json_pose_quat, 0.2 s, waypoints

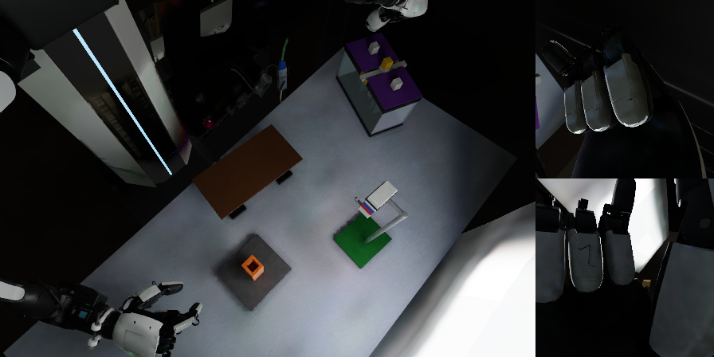R 410 -165 87, -8 99 -12, -98 -10 -18, 45, tips 39 102 69, 40 33 75, 23 74 8, 39 72 -5, 53 72 -17. L 225 587 220, 2 -1 -100, 33 95 0, 32, tips 30 -101 72, 31 -44 75, 19 -74 9, 32 -73 -5, 47 -73 -20. Camera 541 -50 857, -27 23 -93, 65 76 0
{"right": {"position": [0.410, -0.165, 0.087], "rotation": [0.492, -0.595, 0.456, 0.442], "gripper": 0.045, "thumb": [0.039, 0.102, 0.069], "index": [0.040, 0.033, 0.075], "middle": [0.023, 0.074, 0.008], "ring": [0.039, 0.072, -0.005], "little": [0.053, 0.072, -0.017]}, "left": {"position": [0.225, 0.587, 0.220], "rotation": [0.011, 0.165, 0.986, -0.002], "gripper": 0.032, "thumb": [0.030, -0.101, 0.072], "index": [0.031, -0.044, 0.075], "middle": [0.019, -0.074, 0.009], "ring": [0.032, -0.073, -0.005], "little": [0.047, -0.073, -0.020]}}

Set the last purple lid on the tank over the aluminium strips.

{"done": true}
